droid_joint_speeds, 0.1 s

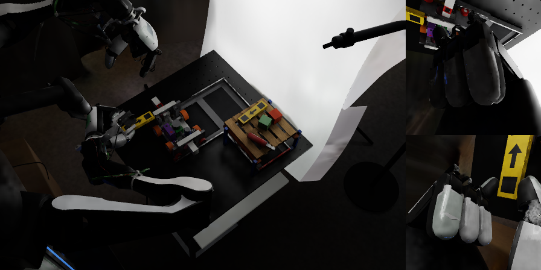R joints -38 -96 32 68 47 141, 278 100 83, 50 -3 -86, -10 -100 -2, 24, tips 37 96 70, 38 47 74, 23 74 6, 39 72 -7, 54 70 -20. L joints -16 -52 71 -6 72 60, 369 200 195, -69 -48 -54, 72 -39 -57, 86, tips 30 -129 77, 33 -18 81, 19 -74 13, 34 -73 -1, 48 -73 -14. Camera 27 -540 1142, 33 39 -86, 76 -65 0

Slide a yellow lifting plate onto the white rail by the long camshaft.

[0.02, 0.01, 0.03, 0.03, -0.06, 0.00, 1.00, 0.000, 0.000, 0.000, 0.000, 0.000, 0.000, 0.000, 0.000, 0.000, 0.000, 0.000, 0.000, 0.000, 0.000, 0.000, 0.00, 0.00, 0.00, 0.00, 0.00, 0.00, 0.03, 0.000, 0.000, 0.000, 0.000, 0.000, 0.000, 0.000, 0.000, 0.000, 0.000, 0.000, 0.000, 0.000, 0.000, 0.000]
